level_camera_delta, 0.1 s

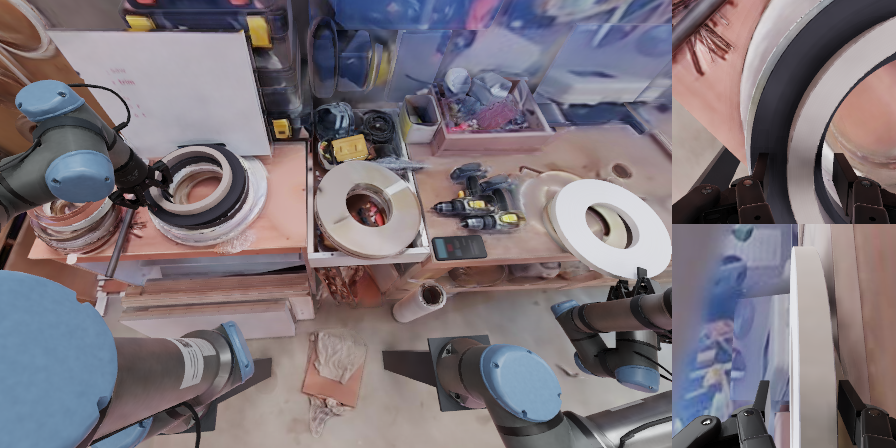R 916 762 205, 41 0 91, 0 100 0, 48. L -437 616 350, 0 100 0, 64 0 77, 45. Camera 808, 3 91 42, 100 -3 0

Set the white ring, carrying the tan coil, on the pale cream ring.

R499502500500500501499 L500500500500500500499
